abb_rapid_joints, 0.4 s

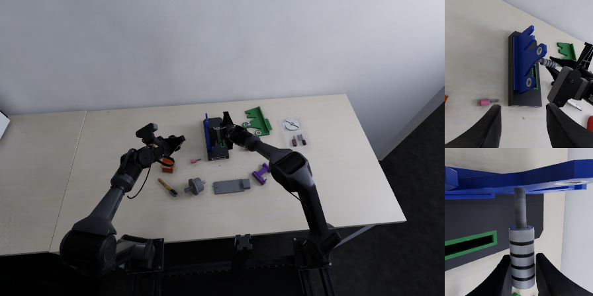R joints 35 132 -98 -33 20 -39, 514 9 94, 68 24 -69, 69 10 71, 18. L joints -11 72 -49 -28 27 -10, 340 190 245, 69 -33 -64, 9 -84 54, 38. Camera -173 20 1005, 54 0 -84, -2 -100 -1
T_ROB_R: MoveAbsJ [34.9,132.0,-97.6,-32.8,19.6,-39.1], vmax, fine, tool0;
T_ROB_R: g_MoveTo 18.2;
T_ROB_L: MoveAbsJ [-10.9,72.3,-48.9,-27.9,26.5,-9.8], vmax, fine, tool0;
T_ROB_L: g_MoveTo 38.5;

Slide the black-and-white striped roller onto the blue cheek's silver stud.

T_ROB_R: MoveAbsJ [36.1,132.8,-99.3,-33.7,20.8,-37.8], vmax, fine, tool0;
T_ROB_R: g_MoveTo 0.0;
T_ROB_L: g_MoveTo 38.2;
